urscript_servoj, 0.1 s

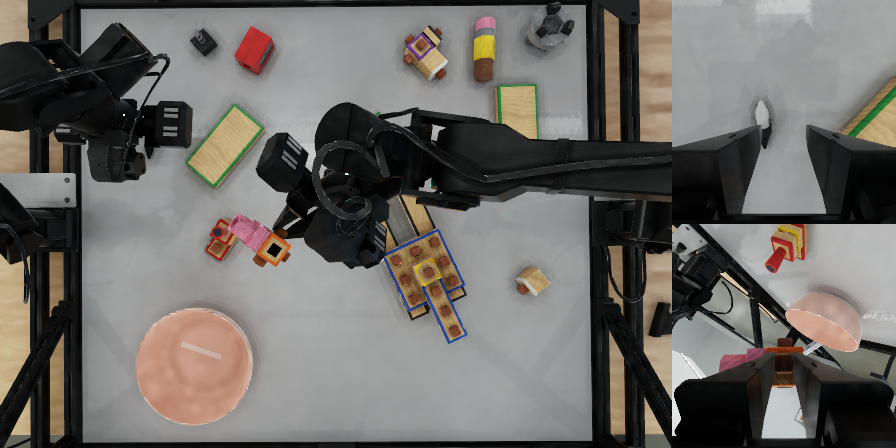R joints -9 106 76 -8 -30 -56, -3 60 186, -38 75 -54, -59 -65 -49, 13. L joints 42 84 42 -46 1 135, 147 288 47, 1 -5 -100, -6 -100 5, 32. Camera -5 -6 716, 1 1 -100, -1 -100 -1
servoj([-0.1489, 1.8460, 1.3327, -0.1360, -0.5171, -0.9860]) # right
rq_move(213) # right
servoj([0.7414, 1.4735, 0.7294, -0.7960, 0.0199, 2.3581]) # left
rq_move(154) # left

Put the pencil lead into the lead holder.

rq_move(255) # right
servoj([0.7695, 1.4978, 0.7068, -0.8007, -0.0161, 2.3772]) # left
rq_move(155) # left
